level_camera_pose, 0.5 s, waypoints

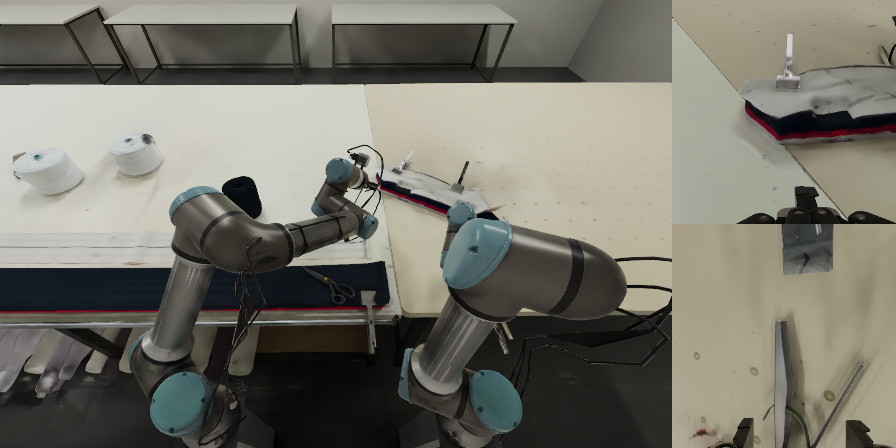R 506 857 619, 49 85 21, -87 50 -1, 66. L 129 754 865, 40 70 59, 83 0 -56, 0. Camera 940, 0 75 66, 100 0 0
R627714405549585521413550499066 L532689466540570559583500444000

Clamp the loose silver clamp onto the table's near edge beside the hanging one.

R635721412502600500401502513088
